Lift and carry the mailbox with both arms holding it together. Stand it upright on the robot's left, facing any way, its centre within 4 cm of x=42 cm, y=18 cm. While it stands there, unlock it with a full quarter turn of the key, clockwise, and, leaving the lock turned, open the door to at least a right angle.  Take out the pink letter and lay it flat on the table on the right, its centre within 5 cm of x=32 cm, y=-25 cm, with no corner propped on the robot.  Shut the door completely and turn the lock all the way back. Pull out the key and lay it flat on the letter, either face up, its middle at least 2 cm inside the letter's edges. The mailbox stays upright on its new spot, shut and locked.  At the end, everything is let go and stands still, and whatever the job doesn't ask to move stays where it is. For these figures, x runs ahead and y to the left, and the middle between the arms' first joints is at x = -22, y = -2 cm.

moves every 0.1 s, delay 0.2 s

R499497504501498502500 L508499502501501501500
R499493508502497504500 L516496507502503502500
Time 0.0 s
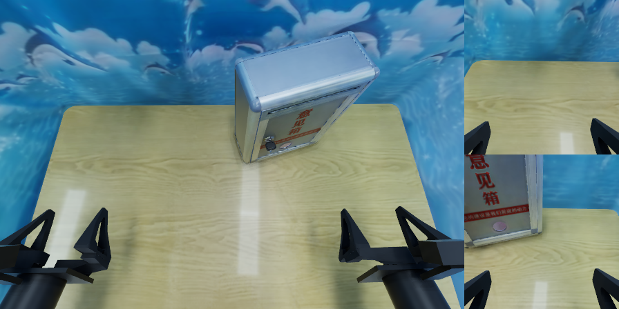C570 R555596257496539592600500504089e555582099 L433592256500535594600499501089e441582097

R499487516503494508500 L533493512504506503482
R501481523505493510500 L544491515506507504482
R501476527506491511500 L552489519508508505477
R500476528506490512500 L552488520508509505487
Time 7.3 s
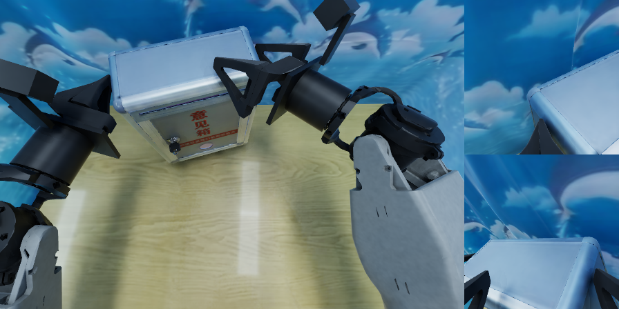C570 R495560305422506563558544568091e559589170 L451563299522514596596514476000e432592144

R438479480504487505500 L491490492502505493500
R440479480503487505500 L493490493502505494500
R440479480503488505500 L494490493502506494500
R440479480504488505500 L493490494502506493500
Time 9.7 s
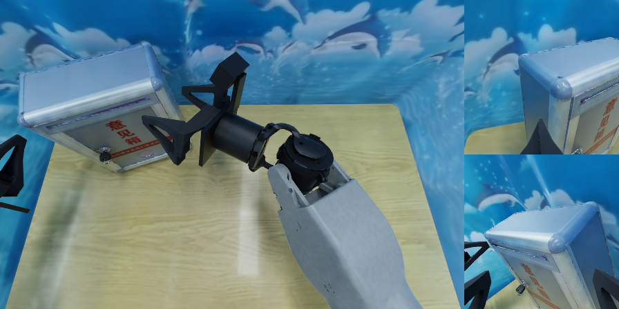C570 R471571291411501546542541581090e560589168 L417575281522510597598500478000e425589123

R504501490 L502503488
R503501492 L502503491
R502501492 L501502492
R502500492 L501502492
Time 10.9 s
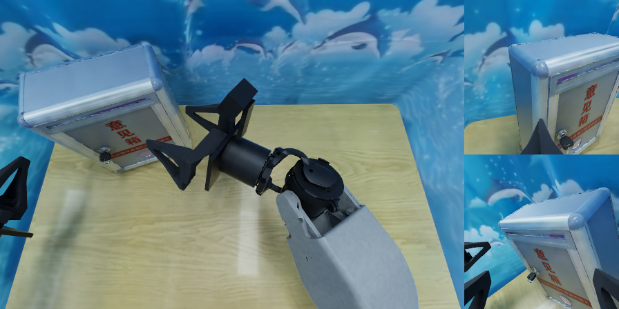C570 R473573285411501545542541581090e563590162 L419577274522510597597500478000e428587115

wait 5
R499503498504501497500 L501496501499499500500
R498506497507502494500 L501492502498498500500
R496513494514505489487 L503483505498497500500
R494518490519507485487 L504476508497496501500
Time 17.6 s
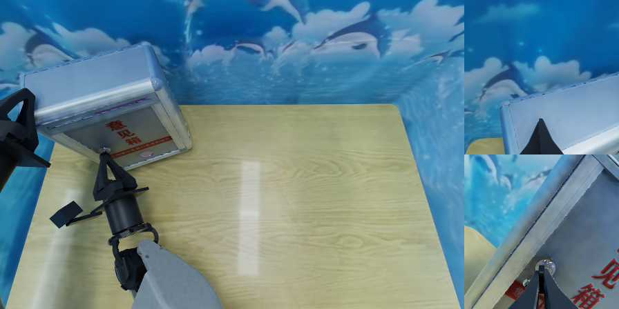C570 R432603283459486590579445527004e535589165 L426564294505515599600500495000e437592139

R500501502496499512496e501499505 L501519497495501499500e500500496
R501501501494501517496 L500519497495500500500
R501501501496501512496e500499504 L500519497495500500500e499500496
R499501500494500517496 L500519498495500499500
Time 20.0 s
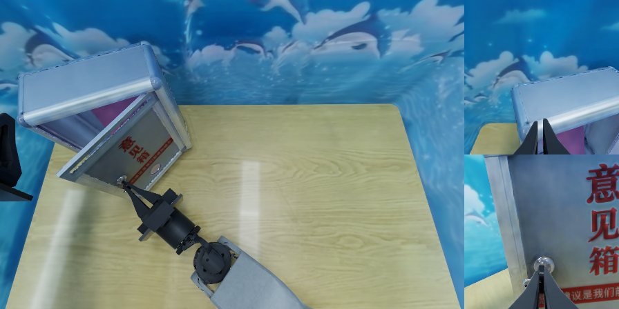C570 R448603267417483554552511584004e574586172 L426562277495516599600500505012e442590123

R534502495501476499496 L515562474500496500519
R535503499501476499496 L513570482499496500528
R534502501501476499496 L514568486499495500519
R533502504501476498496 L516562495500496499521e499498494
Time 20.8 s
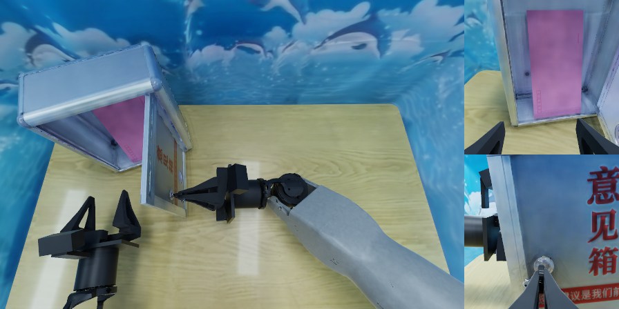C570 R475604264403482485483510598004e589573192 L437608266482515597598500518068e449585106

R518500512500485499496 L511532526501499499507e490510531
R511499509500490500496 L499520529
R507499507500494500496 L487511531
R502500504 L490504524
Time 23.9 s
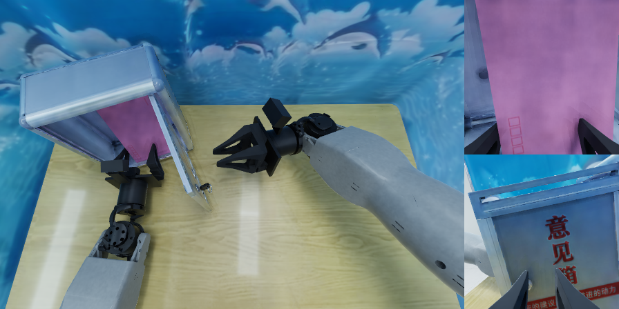C570 R488588281407478471466523591023e589561209 L439626299500514599600498501059e435592140

R501459523493504500500 L507496508501516501485
R502459523493504501500 L507496507501516501491
R501468517495503501500e502496502 L506497507501515501486
R501478511496502500500e500499501 L506497507501515501491
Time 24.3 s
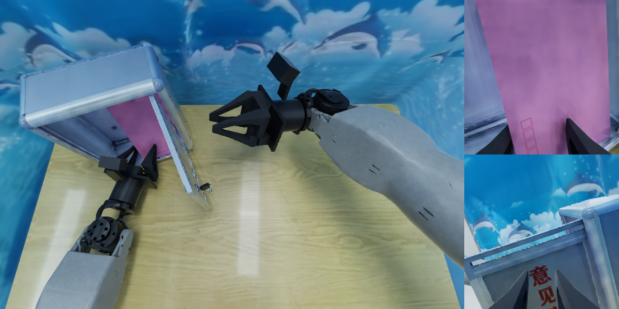C570 R488573291405475479472533590023e592558211 L443626301523514596597498477039e425591143

R500490504 L503496506500510501486
R499501498 L500496505500506501491
R499503498 L499496503500502501488
R500502498 L499497502500501500493
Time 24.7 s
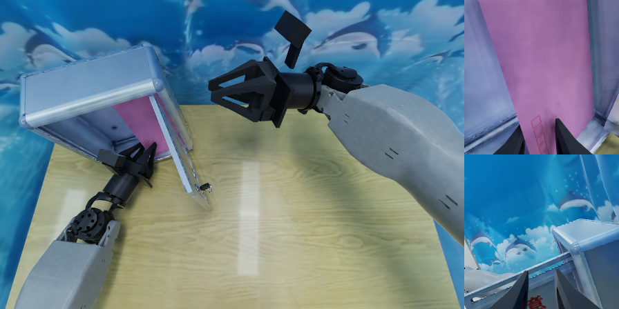C570 R489566295405475482474535590023e592557212 L445626302537514592593499463021e419589147

R500501498 L501496500500500500492
R500501499 L503496499
L506496497
L508495496
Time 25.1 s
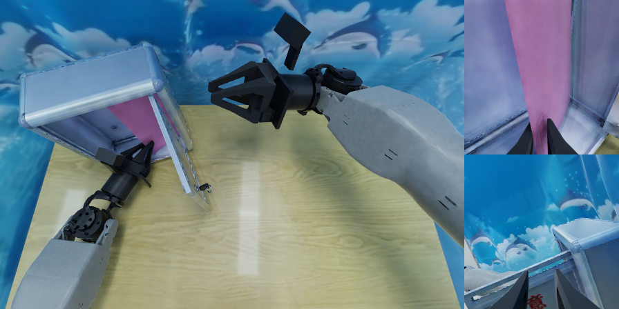C570 R489566294405475482474536590023e592557212 L445625302537514592593499463009e418589147

L510496494
L512500492
L513501492
L513499492
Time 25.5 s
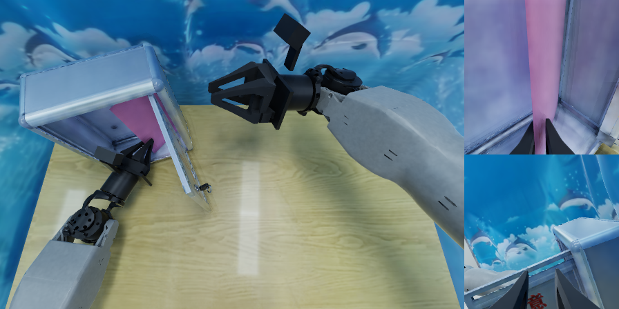C570 R489567294405475482474536590023e592557212 L447622301537513592593499463009e419589146

L510498494500501501491
L507499496500501501491
L503500499
L503500499
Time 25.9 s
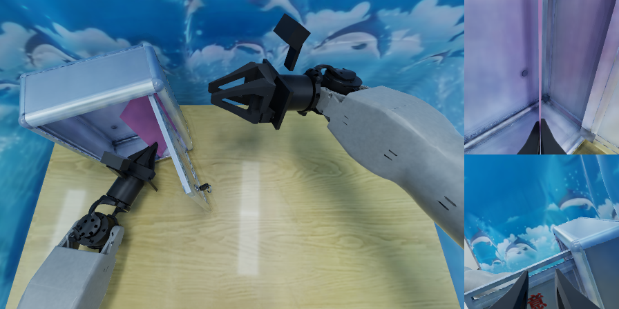C570 R489567294405475482474536590023e592557212 L450622299537513592593499462002e420590143

L502500500
L502500500
L502501499
L502500499
L502500500
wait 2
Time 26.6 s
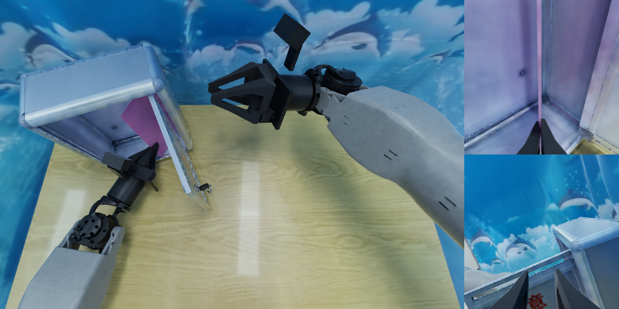C570 R489567294405475482474536590023e592557212 L451622299538513592593500462002e420590143

hold
L499496500
L498492500500499500499
L496486499
L495484498500498500499
L492488489500496499499
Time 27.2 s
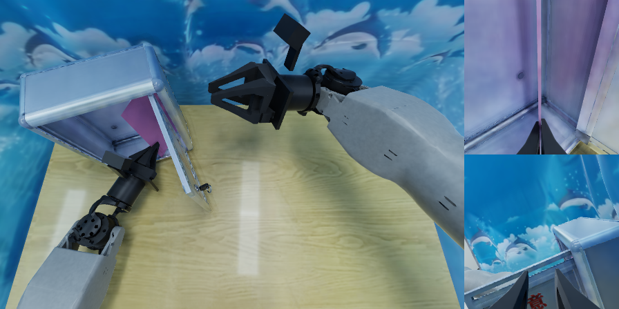C570 R489567294405475482474536590023e592557212 L452620299537514592593499462002e420590142

L488493480501495500499
L487499466500495500499
L486501458499495500499
L485501450499495500499
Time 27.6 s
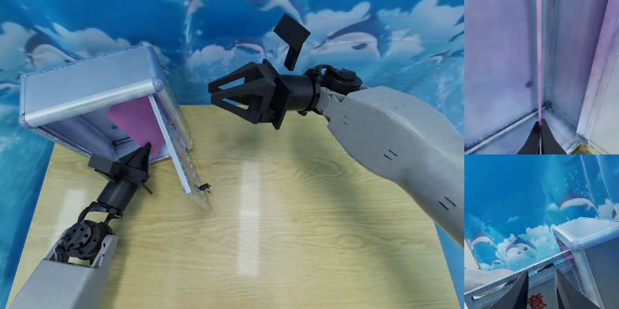C570 R489567294405475482474536590023e592557212 L448615292532513594595499468002e419589134

L485499448500495500499
L487499446500496500499
L489499446500497500499
L492499458
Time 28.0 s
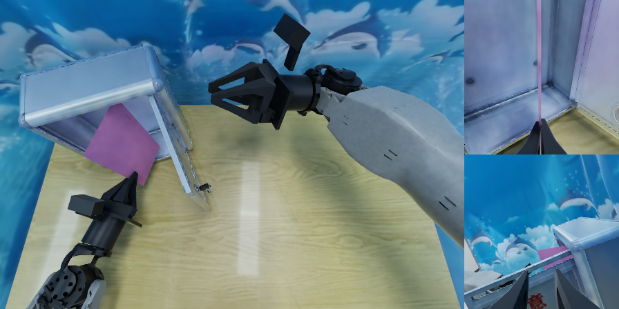C570 R489567294405475482474536590023e592557212 L443615273525514596597499475002e418585116

L493499471500498500499
L496499487e503495486
L497494498
L498494502
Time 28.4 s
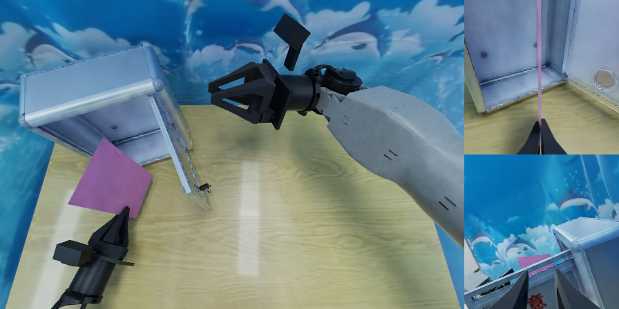C570 R489567294405475482474536590023e592557212 L441617259523516596597499477002e417581103

L500496502
L500497501
L499497501
L499498501
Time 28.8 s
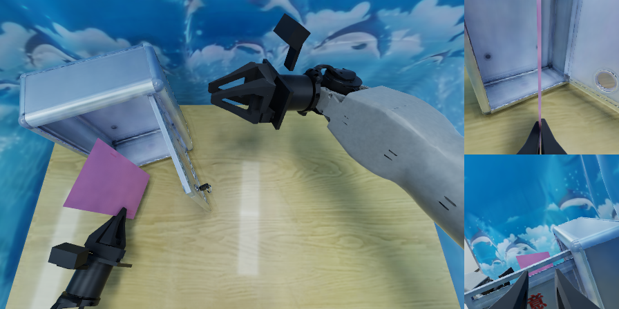C570 R489567294405475482474536590023e592557212 L440616259522515596597499477002e417580102

L499498501
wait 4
L503499494
L505499487
L511499471
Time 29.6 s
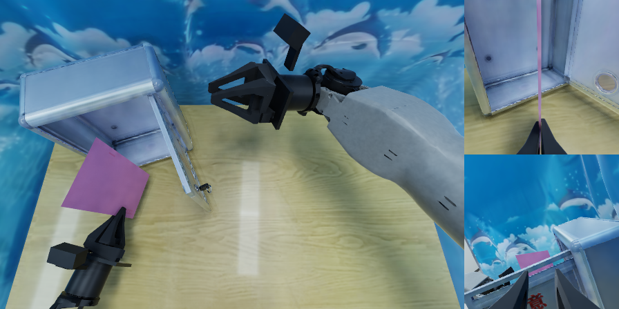C570 R489567294405475482474536590023e592557212 L440614260523514596597499477002e417580100

L514502456499501500499
L519504444
L521503441498502500499
L527501446498505501499
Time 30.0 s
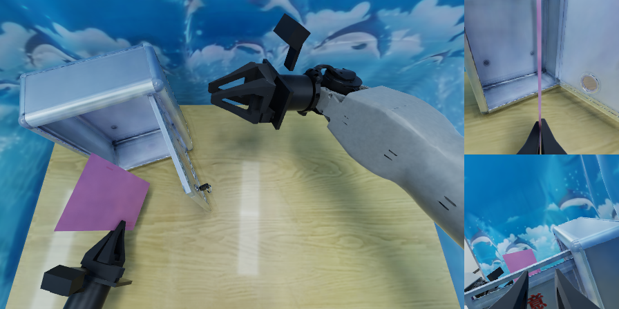C570 R489567294405475482474536590023e592557212 L445612247524512596597500476002e418575091

L532502451499507502499
L541502462500512504499
L546502470500516506499
L550500480501519508499
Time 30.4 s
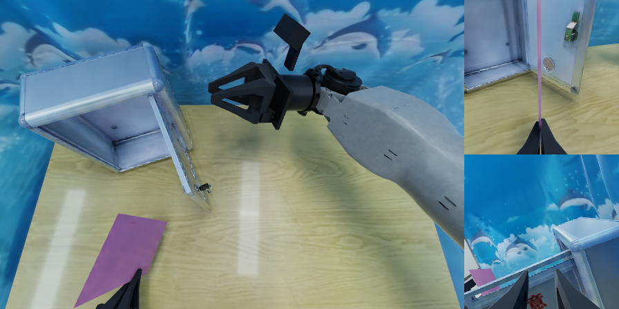C570 R489567294405475482474536590023e592557212 L459612228533514593594502467002e417567079

L551500485502520509499
L551501497504518513499e481511525
L548500508507516516499e487518532
L541499524511513519499
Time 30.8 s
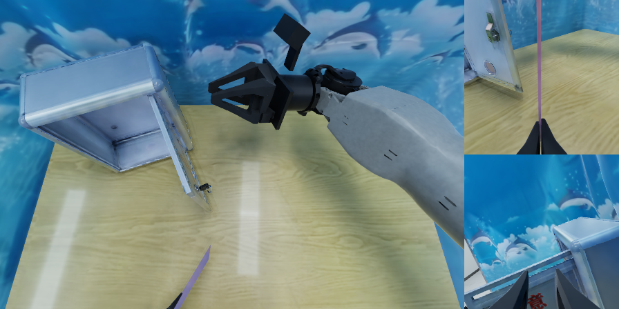C570 R489567294405475482474536590023e592557212 L481613221555518582581515443002e413567082

L521500522509506513499
L521500526509505514499
L517502517506503511499
L527504519508506514499
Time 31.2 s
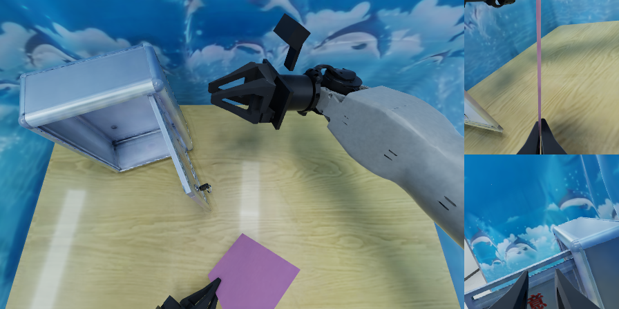C570 R489567294405475482474536590023e592557212 L493611230561519577567540437002e411574094

L518501519507504511499
L522500527509505514499
L516501521507503511499
L525501522509505514499
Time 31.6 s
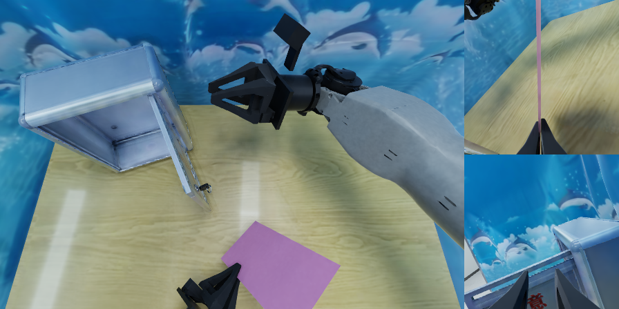C570 R489567294405475482474536590023e592557212 L501612236563523574553557437002e413580104

L518501519507504512499
L524503522509505514499
L518500520508503511499
L523501526509505514499
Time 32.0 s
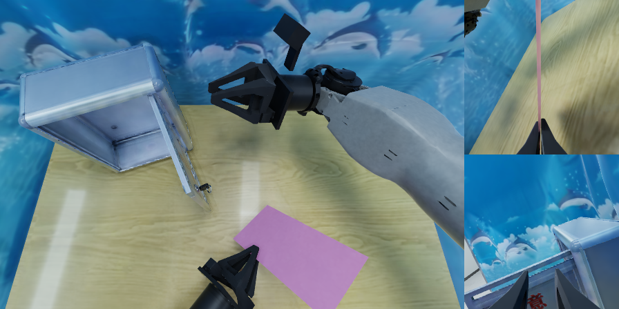C570 R489567294405475482474536590023e592557212 L511613243564526572536572441002e415584115

L516501521506503511499
L521503525508505514499
L517501522507503511499
L519504529508504514499
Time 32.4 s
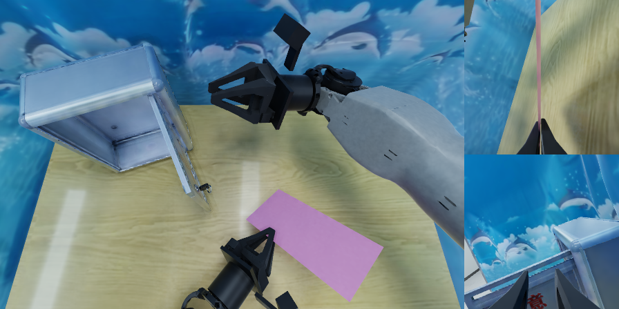C570 R489567294405475482474536590023e592557212 L518613251564530571519583448002e418588127

L512503525506502510499
L516506530507503513499
L511504525505502510499
L516508530506503513499
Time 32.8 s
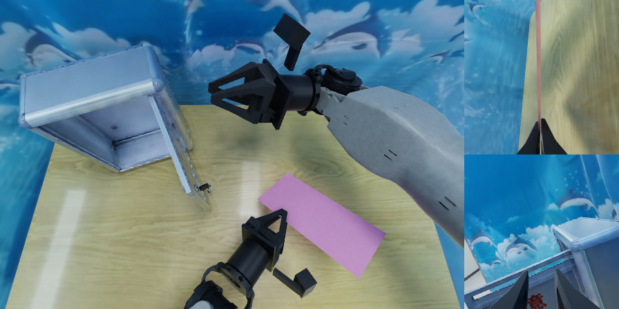C570 R489567294405475482474536590023e592557212 L524615261562534571502590456002e421590139

L510505525505501509499
L512508532506502512499
L508505525504502509499
L512511527504502511499
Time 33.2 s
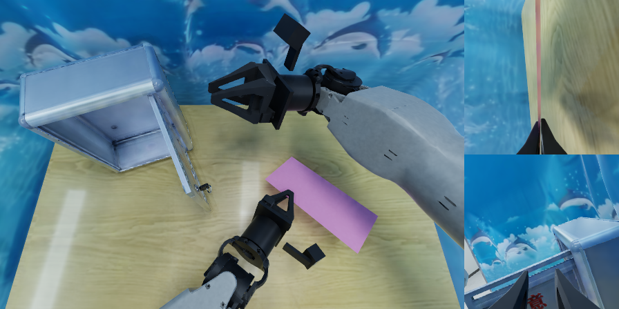C570 R489567294405475482474536590023e592557212 L529617271559538571487592463002e425590152

L513512533506502512499
L513515528505502509499
L509513521503501505499
L504514512
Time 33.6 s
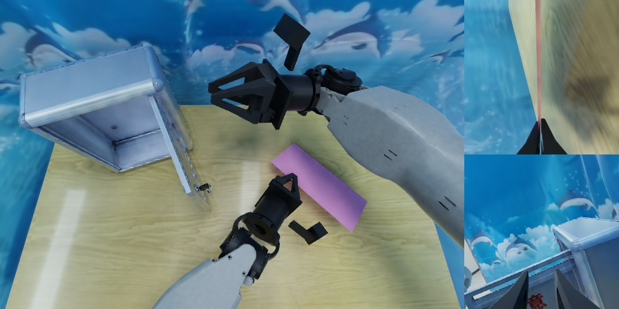C570 R489567294405475482474536590023e592557212 L534624282555543571471590468002e429590162

L504515504
L502515499499500500514
L502510499500500500507
L502506499499500501507
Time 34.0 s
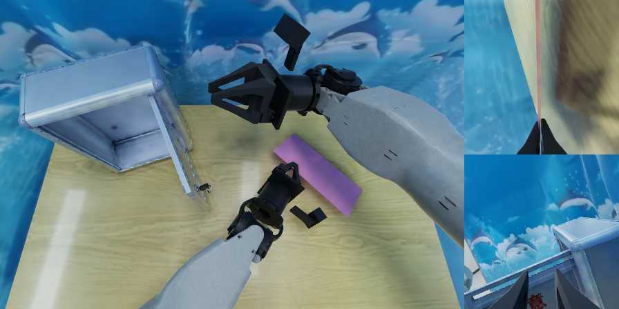C570 R489567294405475482474536590023e592557212 L535627286554543572469590470003e433589167

L502506498497500503500
L501509497494500506505
L501510498493500508500
L501508500492500509505
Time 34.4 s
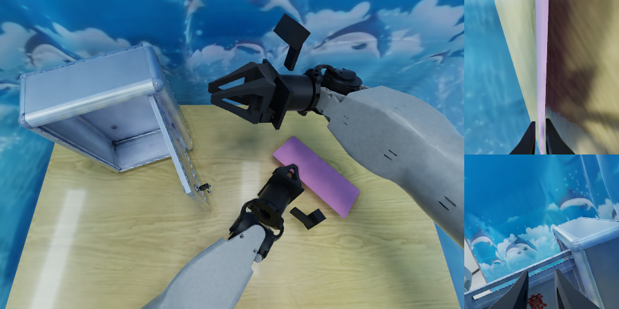C570 R489567294405475482474536590023e592557212 L535631285553549570466587465011e434589168

L500506503492500510500
L497506500493500508500
L494506496495500507500
L488504489497500504500
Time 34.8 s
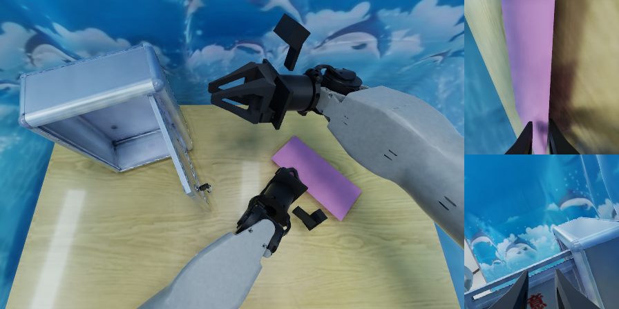C570 R489567294405475482474536590023e592557212 L535634284546563563455578456014e434588171

L484501484498500502500
L479493482
L477490479
L478480481
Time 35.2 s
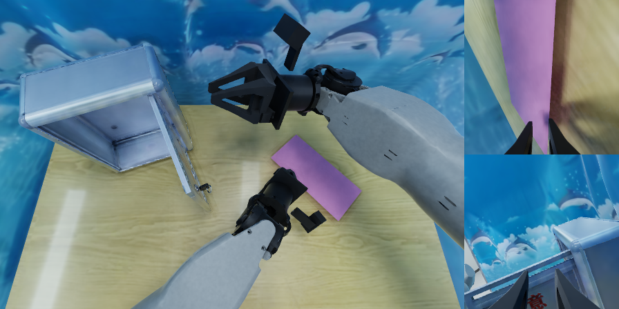C570 R489567294405475482474536590023e592557212 L531632281544566561452574454014e431588170

L481474483
L486479488
L490486491
L494496494
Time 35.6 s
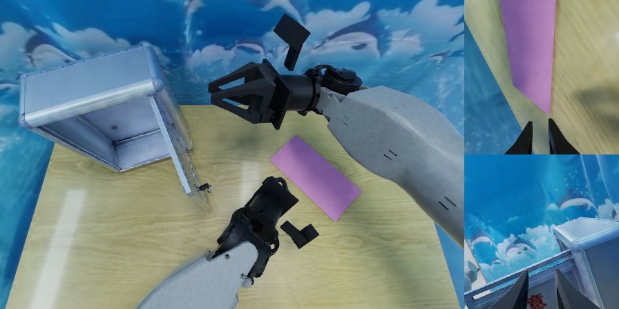C570 R489567294405475482474536590023e592557212 L524621275544566561451575455014e423588166

L497502496
L498504498
L498503498
L498503498
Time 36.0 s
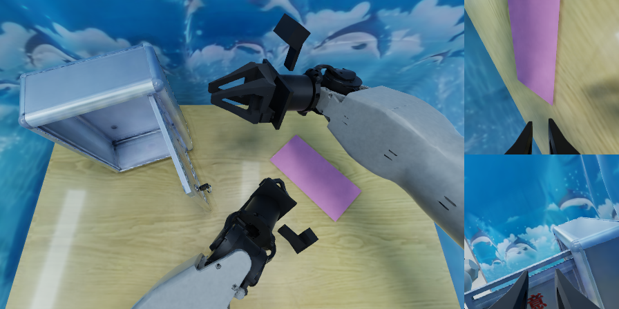C570 R489567294405475482474536590023e592557212 L523620274544566561451574454014e421588165

L498504498
L499503498
L499502499
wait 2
L496498496501498497500
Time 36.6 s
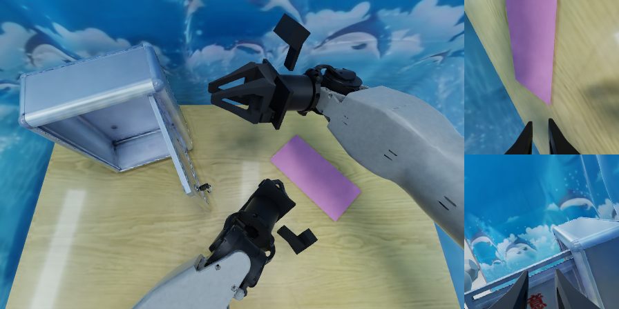C570 R489567294405475482474536590023e592557212 L523621273543567561452574453014e420588163

L493495492501496494500
L484491482500492487500
L480489476500490483500
L484494479500493488500
L485498476499493488500
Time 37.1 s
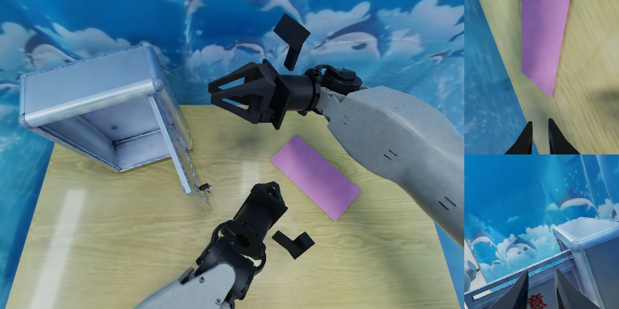C570 R489567294405475482474536590023e592557212 L518615270547557567470582451014e418588155

L487494480499493488500
L482486481501490485500
L484490480500492486500
L483494475499491485496
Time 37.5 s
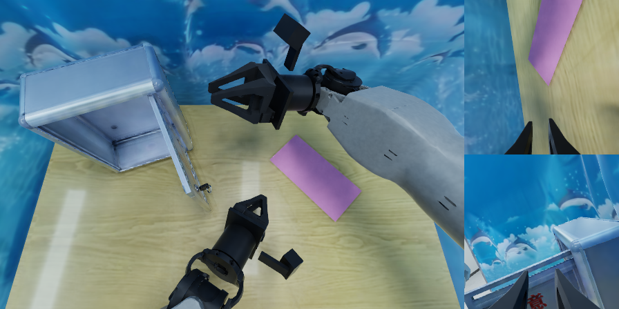C570 R489567294405475482474536590023e592557212 L511612263549548573490586450014e415588140

L484494479499492487500
L483490477500491485500
L485491480500492487500
L480486480500490483500
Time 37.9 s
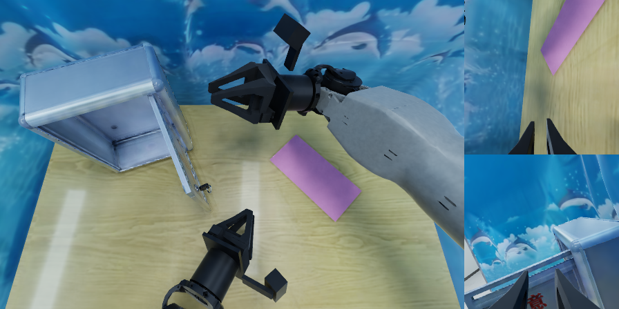C570 R489567294405475482474536590023e592557212 L505609255548538579514585450011e414586124

L485490483499493486500
L482486481499492483500
L486488486499494486500
R500501499 L475480489499491480500
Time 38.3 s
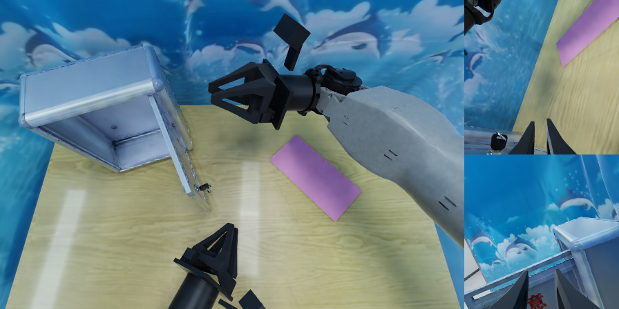C570 R489567294405475482474536590023e592557212 L497604248546529584538579452011e415583110

R500502499501500500500 L467474488499490473500
R502510495503499501500 L458469492498488470490
R503516491504498501500 L460471494497490472490
R506530486506497500500 L461471504497490476500
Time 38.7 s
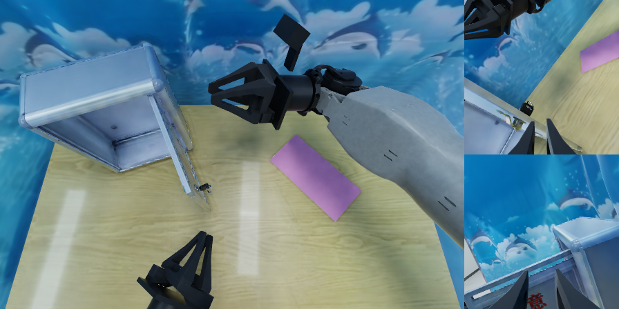C570 R489567294405474481473533590023e592557212 L482594246540515591569560460001e417579098

R506538481508496500500 L461470512497490480500
R507543479508496500500 L462470522497491485500
R507544479509495500500 L463473527496491488500
R508545478510495500500 L463473532496491490500
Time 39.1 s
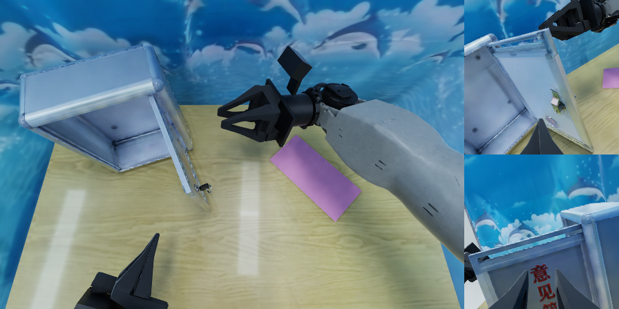C570 R492580287407477473468523592023e591560210 L466584249530510595588534468000e422577093

R507544479510496500500 L463470534496491490500
R504539480508496501500 L463469534496492490500
R501537480507496501500 L463470534497492491500
R496526483506497500500 L463470534497491491500
